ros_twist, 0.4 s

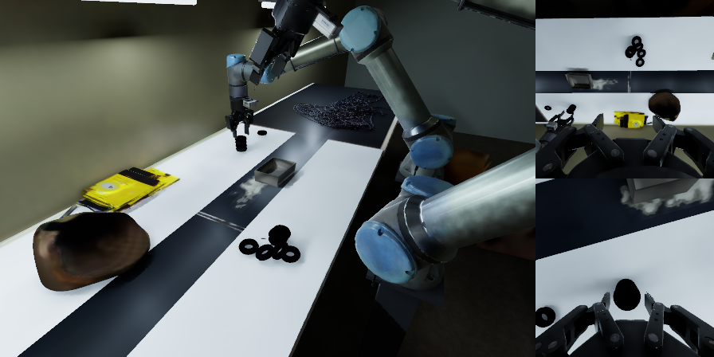R 731 -131 78, -1 0 -100, 27 96 0, 64. L 367 313 420, 47 -2 -88, 1 100 -2, 87. Camera 67 858 536, 41 -76 -50, -88 -47 0

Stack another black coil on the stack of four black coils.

right_twist: {linear: {x: 0.004, y: -0.041, z: 0.074}, angular: {x: 0.00, y: 0.00, z: 0.00}}
right_gripper: {position: 0.064}
left_twist: {linear: {x: 0.000, y: 0.000, z: 0.000}, angular: {x: 0.00, y: 0.00, z: 0.00}}
left_gripper: {position: 0.087}
